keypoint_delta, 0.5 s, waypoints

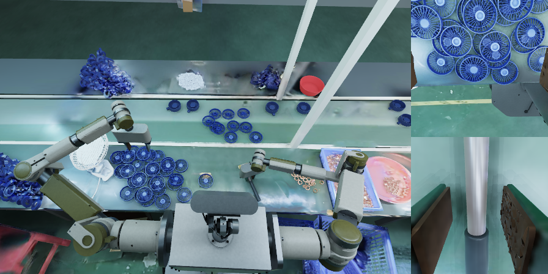R 256 1240 510, 0 100 0, 95 0 31, 32. L -315 927 532, 0 100 0, 100 0 -5, 84. Camera 1261, 0 84 54, 100 0 0

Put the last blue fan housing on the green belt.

R527446502454499487545500517 L500500500500500499500500500
